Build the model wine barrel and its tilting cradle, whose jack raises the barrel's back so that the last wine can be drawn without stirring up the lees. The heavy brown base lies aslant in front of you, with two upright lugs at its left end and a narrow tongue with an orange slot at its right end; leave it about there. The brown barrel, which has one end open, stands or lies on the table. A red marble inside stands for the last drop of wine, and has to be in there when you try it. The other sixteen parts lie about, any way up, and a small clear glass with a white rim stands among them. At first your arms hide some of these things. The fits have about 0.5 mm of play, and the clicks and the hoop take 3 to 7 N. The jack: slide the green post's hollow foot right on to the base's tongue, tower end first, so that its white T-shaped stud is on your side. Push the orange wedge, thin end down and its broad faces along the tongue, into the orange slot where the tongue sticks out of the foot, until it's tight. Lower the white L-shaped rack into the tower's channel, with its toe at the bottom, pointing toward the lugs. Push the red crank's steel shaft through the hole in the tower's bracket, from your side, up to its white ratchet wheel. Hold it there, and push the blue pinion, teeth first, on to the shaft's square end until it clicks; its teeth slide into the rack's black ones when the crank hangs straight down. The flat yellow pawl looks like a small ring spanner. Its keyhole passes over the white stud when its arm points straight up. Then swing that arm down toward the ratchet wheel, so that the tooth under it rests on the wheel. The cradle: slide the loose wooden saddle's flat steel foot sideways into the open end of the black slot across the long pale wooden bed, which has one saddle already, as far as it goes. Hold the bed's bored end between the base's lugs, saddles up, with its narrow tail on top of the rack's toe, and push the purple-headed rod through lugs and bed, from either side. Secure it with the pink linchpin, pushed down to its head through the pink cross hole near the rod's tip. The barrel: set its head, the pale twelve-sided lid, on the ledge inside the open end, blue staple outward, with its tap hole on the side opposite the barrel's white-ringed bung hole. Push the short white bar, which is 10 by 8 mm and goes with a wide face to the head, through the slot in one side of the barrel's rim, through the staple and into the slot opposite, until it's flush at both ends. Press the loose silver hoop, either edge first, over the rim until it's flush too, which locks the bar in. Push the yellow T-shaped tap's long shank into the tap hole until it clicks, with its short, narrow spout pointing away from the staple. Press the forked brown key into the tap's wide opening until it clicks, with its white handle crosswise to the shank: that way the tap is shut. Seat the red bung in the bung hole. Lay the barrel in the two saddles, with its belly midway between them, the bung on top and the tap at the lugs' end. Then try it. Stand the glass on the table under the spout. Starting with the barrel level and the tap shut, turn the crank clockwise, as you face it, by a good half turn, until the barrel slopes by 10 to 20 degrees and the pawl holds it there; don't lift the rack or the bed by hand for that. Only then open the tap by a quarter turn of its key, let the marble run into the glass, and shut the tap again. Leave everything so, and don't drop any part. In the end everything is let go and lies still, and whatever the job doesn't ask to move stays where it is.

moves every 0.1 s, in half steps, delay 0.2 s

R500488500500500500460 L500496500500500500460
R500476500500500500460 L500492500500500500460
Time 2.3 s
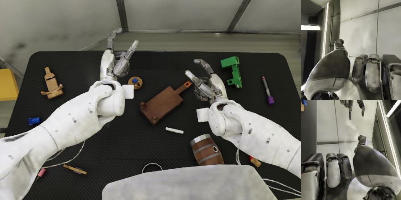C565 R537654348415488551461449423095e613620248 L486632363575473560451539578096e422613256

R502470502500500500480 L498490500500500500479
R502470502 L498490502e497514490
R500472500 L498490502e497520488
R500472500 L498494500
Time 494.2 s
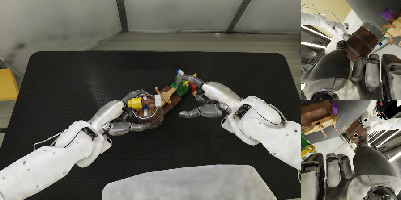C565 R528647317415553503504513401092e627608238 L501648308595529506496494600079e401612230

L550484524509502493490e536506543
L519492508e515502517
L504498502
hold
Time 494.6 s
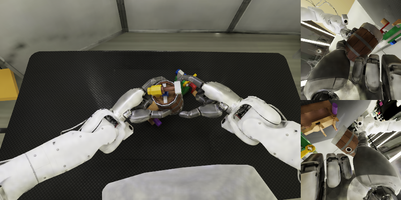C565 R528647317415553503504513401092e627608238 L514644316598521506496488599079e410615242

hold
hold
hold
hold
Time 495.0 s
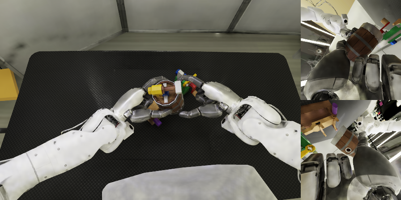C565 R528647317415553503504513401092e627608238 L514644316598521506496488599079e410615243

hold
hold
hold
hold
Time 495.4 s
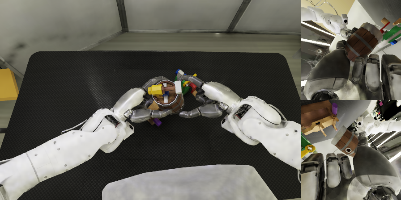C565 R528647317415553503504513401092e627608238 L514644316598521506496488599079e410615243

hold
hold
R494504499
R486508499
R486510501
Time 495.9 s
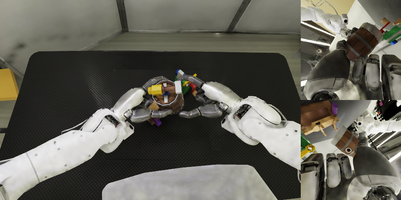C565 R527647317415553503504513401092e627608238 L514644316598521506496488599079e410615243

R492506501
R492506501498500500500
R490508501
R490508499
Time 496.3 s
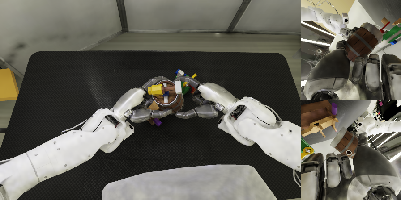C565 R525648317415553503505513401093e626609239 L514644316598521506496488599079e410615243

R492506499
R492506501
R496504502
R496504500
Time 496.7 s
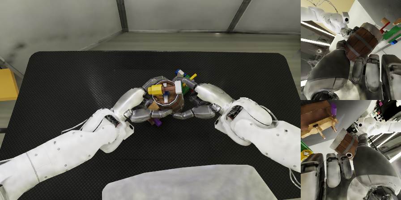C565 R523649317415553503505513401093e625610240 L514644316598521507496488599079e410615243

R494504499
R494504499
R494504501
R494506501
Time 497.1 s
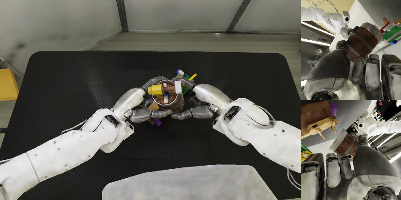C565 R522650317415553503505512401093e624611241 L514644316598521507496488599079e410615243

R496504500
R498502500
R496504502
R494504501
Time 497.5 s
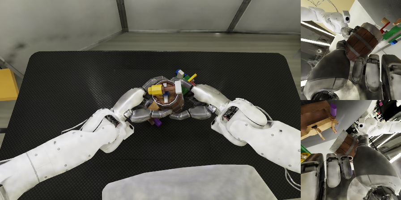C565 R521651317415553503505512401093e623611242 L514644316598521506496488599079e410615243

R498500500498500500494
R500498500498500500494
R502496502500500500490
R502496502500500500493
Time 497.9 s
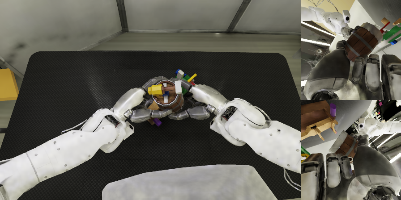C565 R520651317415553502505512401092e623611242 L514644316598521507496488599079e410615243

R500498500500500500460
R500500498500500500460
R500500498500500500460
R500500498500500500460
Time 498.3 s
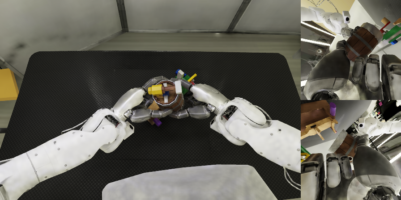C565 R520651317415553502505512401082e623611242 L514644316598521506496487599079e410615243

hold
hold
L500500502500500500514
L502500502500500500507
L502502502500500500515
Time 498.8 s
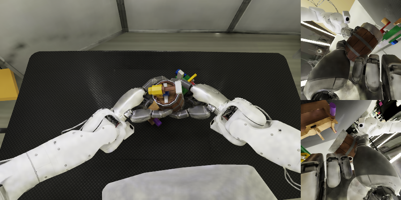C565 R520651317415553503505512401082e623611242 L514644316598521506496487599079e411615243

L504506500500500500508
L502506498
L502504496
L494502497
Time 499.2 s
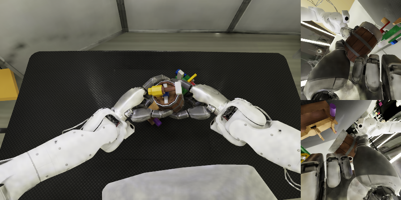C565 R520651317415553502505512401082e623611242 L515644317598520507496487599088e411616243

L488500497
L486500497
L490500497
L492500497500500500505
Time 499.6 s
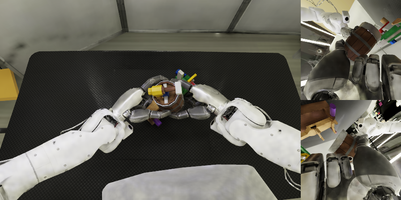C565 R520651317415553502505512401082e623611242 L513644316598521507496487599088e410615243

L492500497500500500505
L492500499
L494500499
L494500497
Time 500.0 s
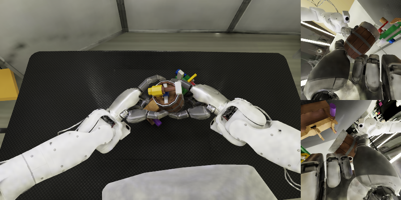C565 R520651317415553502505512401082e623611242 L511644316598521507496487599092e409615242

L492500497
L492500497
L494500497
L494500497
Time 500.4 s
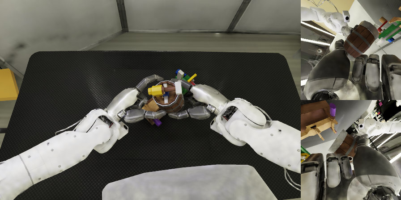C565 R520651317415553502505512401082e623611242 L510644316598521507496487599092e408614241

L494500497
L494498497
L492498497
L492500499
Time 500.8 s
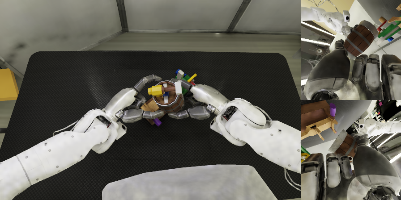C565 R520651317415553502505512401082e623611242 L508644316598521507495487599092e407614240

hold
hold
Le501508494
Le501508494
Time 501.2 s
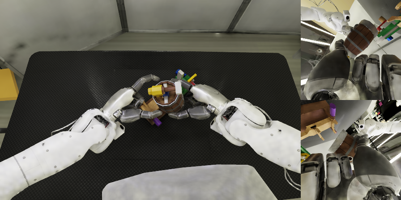C565 R520651317415553502505512401082e623611242 L507643316598521507496487599092e407613240

hold
hold
hold
hold
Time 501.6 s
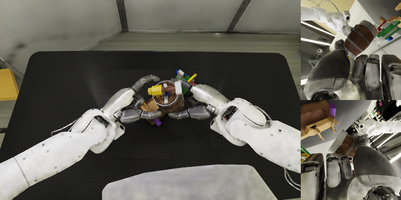C565 R520651317415553502505512401082e623611242 L507643316598521507496487599092e407614239

hold
hold
L474496498e487490489
L428486496e466468471
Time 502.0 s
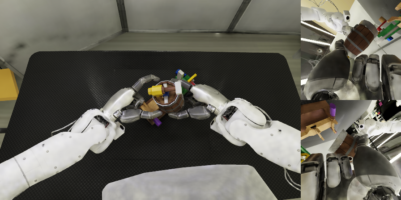C565 R520651317415553502505512401082e623611242 L507643316598520507496487599092e406613238

L416482497e463462467
L456490498e481480482
L492498499
hold
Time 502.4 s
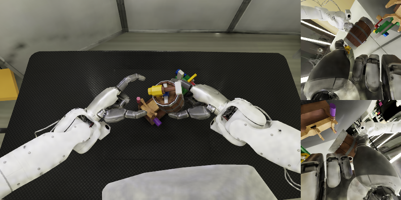C565 R520651317415553502505512401082e623611242 L495641315598521507496487599092e402609234

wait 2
L479514516495496506500e498496500
L427546558490484519500e496486504
L363574598483470531500e495476508
L320574611481462534500e493470507
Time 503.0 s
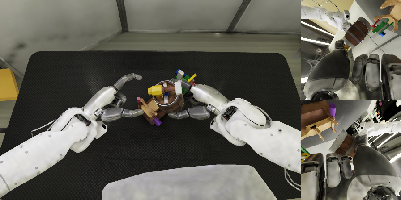C565 R520651317415553502505512401082e623611242 L490644318596525509493489599092e401608234

L319554593483464531500e493472505
L375526557490476519500e496482504
L450508522497490508500e500494502
L492502503
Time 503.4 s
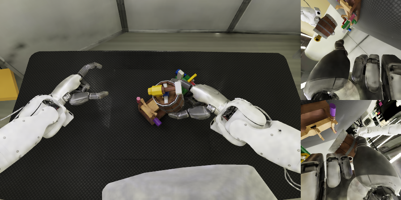C565 R520651317415553502505512401082e623611242 L459657337585546526472497596092e400603235

hold
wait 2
R494498499502496496490e497498506
R478496496505486488490e488494517
R461496493510474477490e479490532
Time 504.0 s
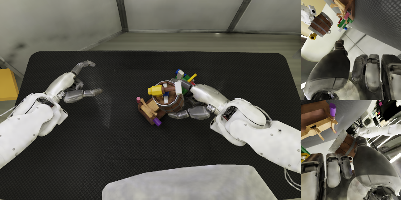C565 R520651317416554502505512401082e622611243 L453658340582549529468498595092e400602236

R451496492515464465490e468484545
R450496496520458456490e459474555
R459496504523458446490e451466560
R473494516526464438490e447458560
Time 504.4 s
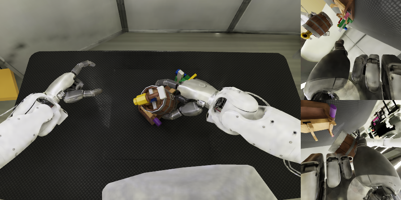C565 R513650315426567492525517405082e619609248 L453658340582549529468498595092e400602236

R490490527526470436490e445450555
R503482538528478436490e446446547
R512472543527486440490e449448538
R516466542523492448490e455454528
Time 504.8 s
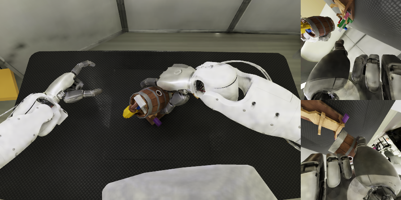C565 R508649318466593491557513419082e608600260 L453658340582549529468497595092e400602235

R517468534517498461490e466462519
R510478521512500477490e481476510
R505492510507500491490e492492503
hold
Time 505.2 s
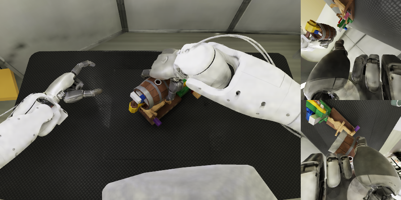C565 R511643327504600507566503425082e598590267 L453658340582549529468497595092e400602235

hold
hold
hold
R501538508505502492490e488508505
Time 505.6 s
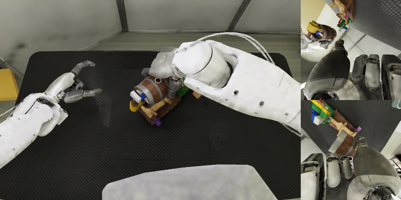C565 R511642328507599509566502425082e597590267 L453658340582549529468497595092e400602235

R504604520512500479490e465524513
R503616516512496475490e461528513
R500558504507498489490e479514506
R498510500
hold
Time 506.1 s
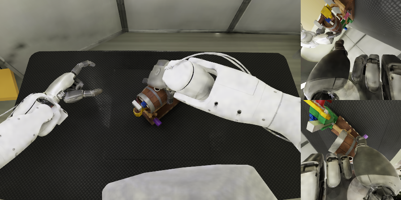C565 R512659331519597516567499425082e592593269 L453658340582549529468497595092e400602235

hold
hold
hold
hold
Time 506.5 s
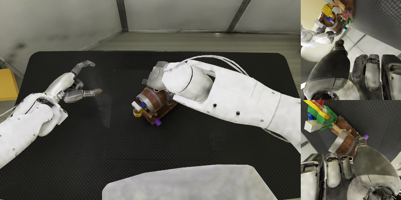C565 R512660331519597517566500425082e592593269 L453658340582549529468497595092e400602235

hold
hold
hold
hold
